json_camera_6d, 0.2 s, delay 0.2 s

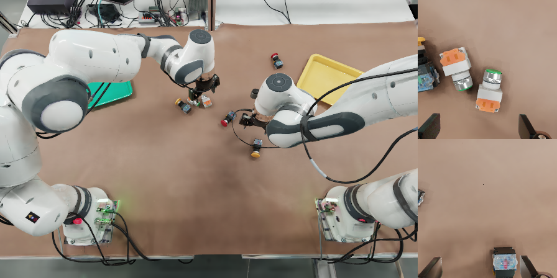R 203 -38 916, 1 36 93, 96 24 -10, 84. L -16 -198 978, 1 35 94, 82 -54 19, 85. Camera 934, -1 -34 -94
{"right": {"position": [0.203, -0.038, 0.916], "rotation": [0.264, -0.902, 0.341, 0.964, 0.245, -0.100], "gripper": 0.084}, "left": {"position": [-0.016, -0.198, 0.978], "rotation": [-0.573, -0.767, 0.289, 0.820, -0.539, 0.192], "gripper": 0.085}}

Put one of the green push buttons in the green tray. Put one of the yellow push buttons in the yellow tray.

{"right": {"position": [0.218, -0.001, 0.896], "rotation": [0.261, -0.905, 0.337, 0.965, 0.241, -0.101], "gripper": 0.084}, "left": {"position": [-0.016, -0.197, 0.978], "rotation": [-0.572, -0.767, 0.290, 0.820, -0.539, 0.193], "gripper": 0.085}}
